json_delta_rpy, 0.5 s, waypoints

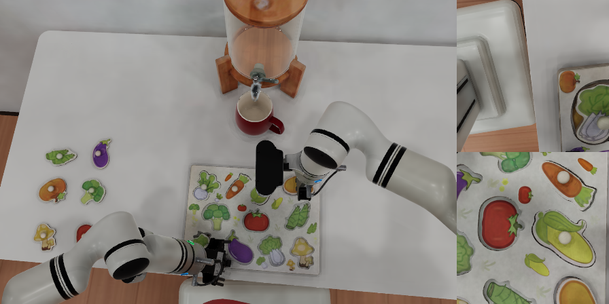R 318 -99 26, 0 0 -100, 100 -2 0, 13. L 149 67 16, -7 -39 -92, 98 -18 1, 0. Camera 156 18 836, 28 5 -96, 0 -100 -5

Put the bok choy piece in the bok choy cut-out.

{"right": {"position": {"x": -0.1, "y": 0.8, "z": -3.7}, "grip": 0.47}, "left": {"position": {"x": -0.3, "y": 3.2, "z": -2.9}, "rotation": {"roll": 0.5, "pitch": 0.1, "yaw": -0.2}}}
